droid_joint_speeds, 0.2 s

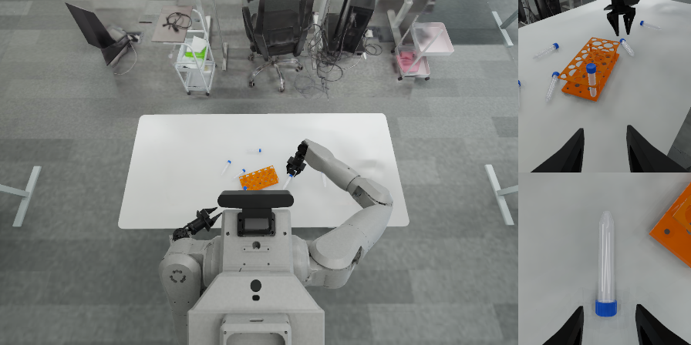R joints -46 -48 75 84 6 28 80, 473 -204 48, -41 25 -88, 51 86 0, 41. L joints -53 -1 22 -135 -3 3 66, 225 198 189, 60 -71 -37, -77 -64 0, 34. Camera 24 -8 1321, 34 0 -94, -1 -100 0

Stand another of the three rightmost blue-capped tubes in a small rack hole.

[0.00, 0.01, 0.01, -0.01, 0.01, 0.00, -0.01, 0.52, 0.00, 0.00, 0.00, 0.00, 0.00, 0.00, 0.00, 0.60]
